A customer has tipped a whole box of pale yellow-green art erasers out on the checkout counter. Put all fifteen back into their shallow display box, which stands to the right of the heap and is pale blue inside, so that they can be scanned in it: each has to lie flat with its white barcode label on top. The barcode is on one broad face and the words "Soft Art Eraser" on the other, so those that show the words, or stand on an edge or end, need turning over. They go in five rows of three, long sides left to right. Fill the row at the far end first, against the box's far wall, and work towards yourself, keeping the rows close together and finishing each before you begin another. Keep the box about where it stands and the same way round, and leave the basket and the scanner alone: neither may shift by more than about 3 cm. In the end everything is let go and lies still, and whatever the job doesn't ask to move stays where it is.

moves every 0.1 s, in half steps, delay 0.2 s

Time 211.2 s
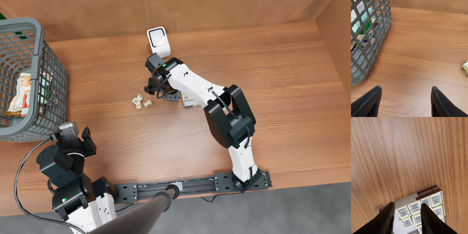C571 R498687344503597524516476596027 L422658296478550584597499525052

R433474477509522528500
R435494469501522526500
R433514469497524524500
R437524471495522522500
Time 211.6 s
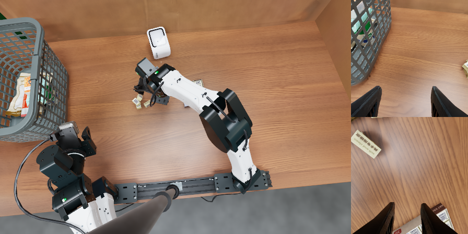C571 R487687343494595529529474592027 L422658296478550584597499525052

R427522468495522526500
R419518470495524530500
R431514473493522526500
R433516469491522524500
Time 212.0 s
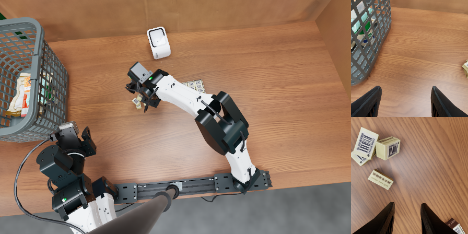C571 R476686342482592534544477587027 L422658296478550584597499525052

R435516475491520526500
R433510477493518526500
R447508477493514520500
R455512480493516520500
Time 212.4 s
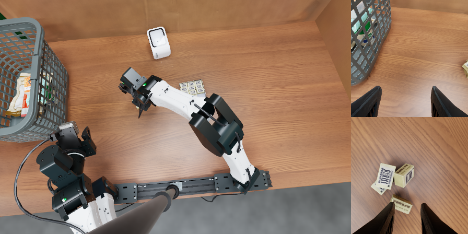C571 R467688340474590535555485582027 L422658296478550584597499525052

R459514482493518522500
R465518480491518522500
R477526473489514515500
R493518480489512513500
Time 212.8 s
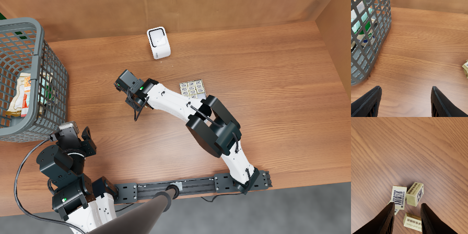C571 R460687340466586538564492576027 L422658296478550584597499525052

R502506490493514512500
R504502490494510508500
R500494490496504506500
R497490490
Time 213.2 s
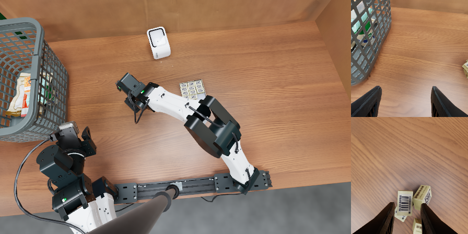C571 R460689339464585537570498572027 L422658296478550584597499525052

R499490490
R499490490
R499490490
R498488492
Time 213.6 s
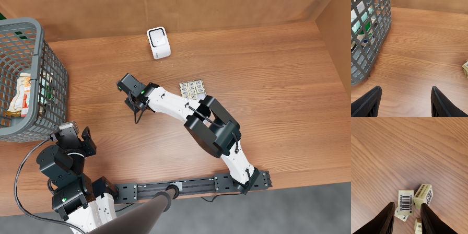C571 R460690339464586537570499571027 L422658296478550584597499525052

R496484496
R496484498
R496488500
R498494500
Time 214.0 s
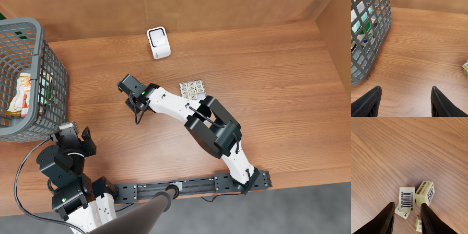C571 R460689338463585536570500571027 L422658296478550584597499525052

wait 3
R500514498498500498500
R502524496498500496500
R502530494496502494500
R504536494496502494500
R504538494494502494500
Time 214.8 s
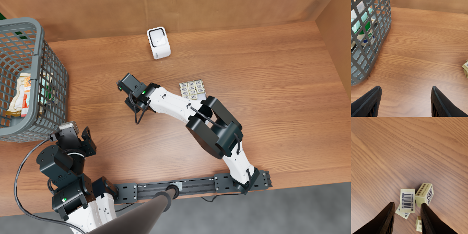C571 R460688339462585537570500571027 L422658296478550584597499525052

R506544494494500492500
R506550492495500490500
R508556492493500490500
R508558492493500490500
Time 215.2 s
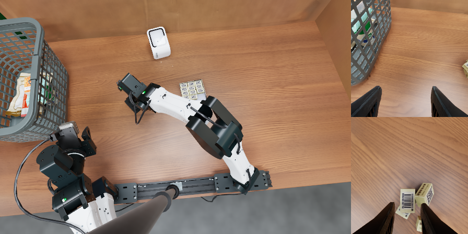C571 R460688339462585537571501571027 L422658296478550584597499525052

R508556492493500490500
R508554492495500490500
R506550492495500490500
R506550492495500490500
R506548492495500490500
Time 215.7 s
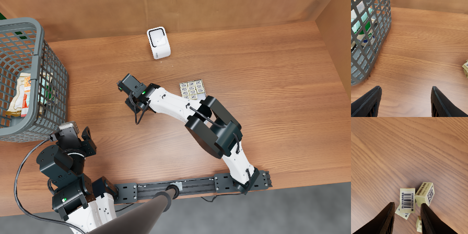C571 R460689338463585536571501571027 L422658296478550584597499525052

R506548492494500492500
R504538494494500492500
R502520496
R498506498
R496496502
